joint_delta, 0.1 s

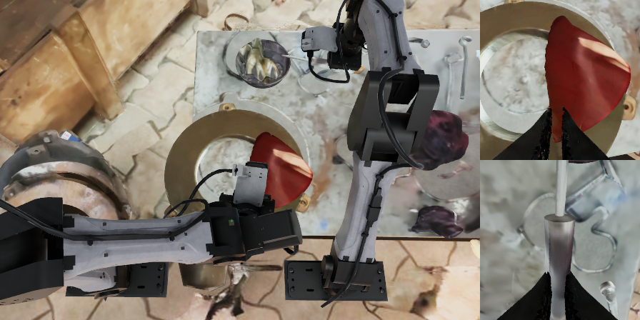R joints -5 133 121 -69 -5 -89, 488 -248 79, 15 8 -99, 98 -10 14, 13. L joints -79 88 51 -34 -38 -66, 164 -52 86, 65 -13 -75, -14 -99 5, 11. Camera -31 -40 803, 35 2 -94, 2 -100 -1

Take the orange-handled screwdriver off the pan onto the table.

R500508499501497501487 L492503511501457482489
